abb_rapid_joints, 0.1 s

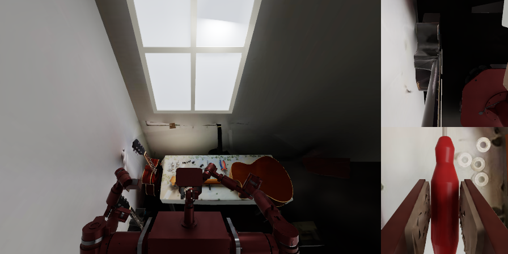R joints 7 88 24 -70 54 79 -26, 399 -29 59, 4 30 -95, 99 -11 0, 16. L joints 0 76 -66 -111 -43 139 -45, 343 410 183, 2 0 -100, 0 -100 0, 74. Camera -63 -9 1254, 70 1 -71, 0 -100 0
T_ROB_R: MoveAbsJ [7.3,88.3,24.4,-70.1,53.7,78.6,-26.2], vmax, fine, tool0;
T_ROB_R: g_MoveTo 15.8;
T_ROB_L: MoveAbsJ [0.4,76.0,-65.8,-110.6,-43.0,139.2,-45.2], vmax, fine, tool0;
T_ROB_L: g_MoveTo 74.0;

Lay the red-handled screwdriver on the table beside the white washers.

T_ROB_R: MoveAbsJ [6.4,89.2,24.2,-67.7,52.9,77.0,-27.7], vmax, fine, tool0;
T_ROB_R: g_MoveTo 0.0;
